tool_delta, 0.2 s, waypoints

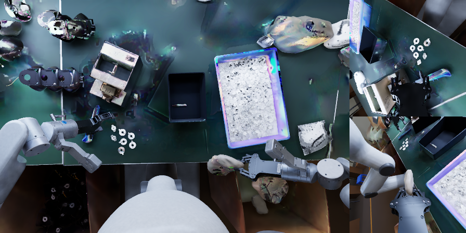R 266 723 -180, -79 61 -3, 35 50 79, 20. L -204 778 -34, 50 86 9, -67 45 -60, 70. Camera 877, 6 100 -1, 100 -6 0

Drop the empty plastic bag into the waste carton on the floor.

R438506455496481499480 L489518494482495533495
